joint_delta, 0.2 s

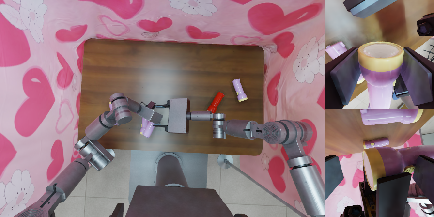R joints -23 101 109 63 87 42 13, 339 82 135, -4 89 -44, -99 3 15, 82. L joints -115 -99 135 -95 -38 103 -35, 337 98 137, -19 -42 -89, -37 -80 46, 45. Camera 333 58 1068, 5 0 -100, 5 -100 0

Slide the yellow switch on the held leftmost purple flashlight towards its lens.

R503486525529512479458500 L501500502498496501496489
